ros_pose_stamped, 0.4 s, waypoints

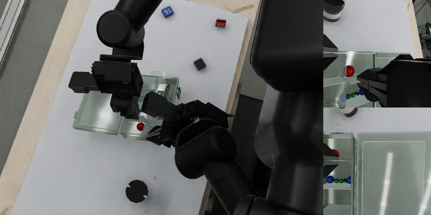R 310 33 104, -21 23 -95, 10 -96 -25, 1. L 242 77 105, 53 26 -80, 7 -96 -27, 1. Camera 176 216 1103, 7 -22 -97, -96 -29 0
right_pose: {position: {x: 0.3102, y: 0.0333, z: 0.1039}, orientation: {x: -0.986, y: -0.061, z: 0.098, w: 0.122}}
right_gripper: {position: 0.0005}
left_pose: {position: {x: 0.2418, y: 0.0773, z: 0.1054}, orientation: {x: -0.949, y: 0.003, z: -0.281, w: 0.140}}
left_gripper: {position: 0.0015}

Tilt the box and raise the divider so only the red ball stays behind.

right_pose: {position: {x: 0.3134, y: 0.0337, z: 0.1048}, orientation: {x: -0.985, y: -0.061, z: 0.107, w: 0.122}}
right_gripper: {position: 0.0000}
left_pose: {position: {x: 0.2445, y: 0.0767, z: 0.1078}, orientation: {x: -0.951, y: -0.003, z: -0.277, w: 0.140}}
left_gripper: {position: 0.0000}
